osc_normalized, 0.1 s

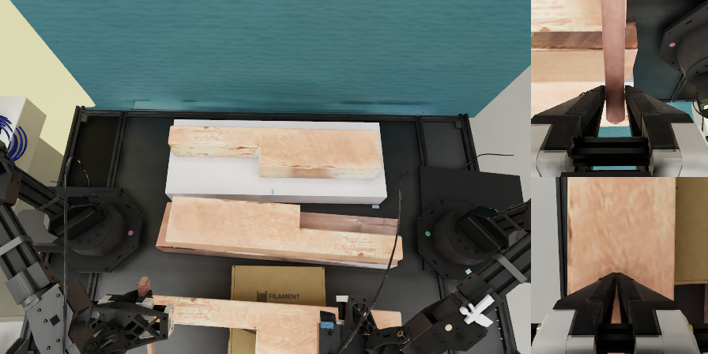R -227 -87 158, 1 50 -87, 100 -4 -1, 0. L -163 258 227, 45 -1 -89, 4 100 1, 18. Camera -182 29 915, 35 1 -94, 2 -100 0

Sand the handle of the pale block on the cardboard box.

[0.000, 0.000, 0.000, -0.005, 0.007, -0.005, 1.00, 0.023, -0.012, -0.012, 0.005, 0.089, 0.002, 1.00]
